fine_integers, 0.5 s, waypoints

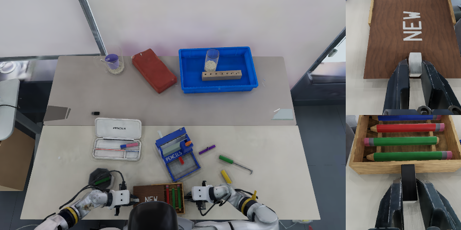R 137 -115 18, 0 79 -62, 100 -1 -1, 14. L 138 95 36, -1 -78 -63, -100 1 0, 12. Camera 36 -45 1039, 42 -3 -91, -7 -100 0
13663,-11536,1825,-16878,-16698,-8170,1390,13814,9484,3650,16810,-17018,7998,1190

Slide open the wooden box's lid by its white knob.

13659,-11615,1807,-16867,-16708,-8149,0,13915,12928,3653,16985,-17050,7756,0
